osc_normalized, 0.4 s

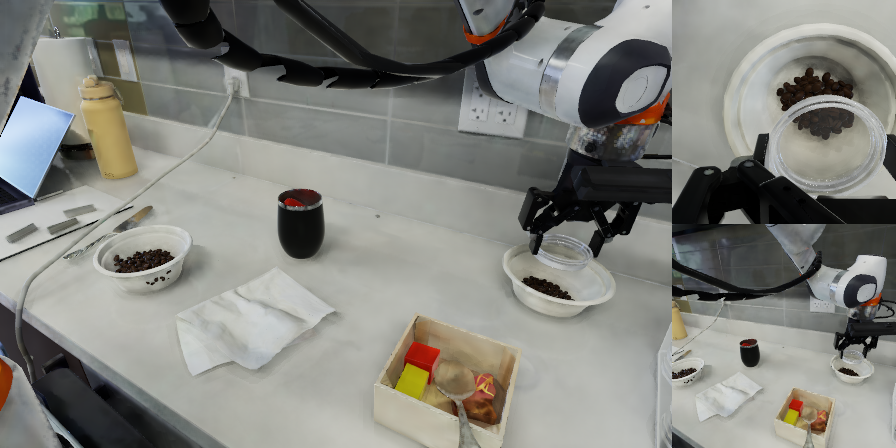R 648 -246 89, 9 5 -99, -51 86 0, 82. Camera 21 -275 427, 71 51 -48, 58 -81 0

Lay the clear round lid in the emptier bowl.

[-0.003, -0.001, -0.012, 0.000, 0.000, 0.000, 0.07]
